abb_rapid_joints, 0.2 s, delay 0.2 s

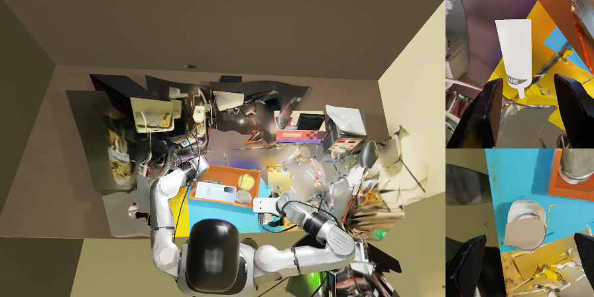R joints -79 -96 85 -40 39 34 49, 184 -170 115, -1 26 -97, 100 2 -1, 75. L joints -99 29 -108 29 -91 79 0, 313 162 51, 7 37 -93, -76 -58 -29, 40. Camera -12 -14 1113, 40 2 -92, 5 -100 0
T_ROB_R: MoveAbsJ [-79.0,-96.5,84.7,-40.3,39.4,33.8,48.6], vmax, fine, tool0;
T_ROB_R: g_MoveTo 75.1;
T_ROB_L: MoveAbsJ [-99.0,29.3,-108.1,29.0,-91.3,78.9,0.3], vmax, fine, tool0;
T_ROB_L: g_MoveTo 40.0;

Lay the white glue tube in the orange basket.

T_ROB_R: g_MoveTo 75.9;
T_ROB_L: MoveAbsJ [-100.2,28.3,-109.6,31.0,-88.9,79.2,-2.5], vmax, fine, tool0;
T_ROB_L: g_MoveTo 39.3;
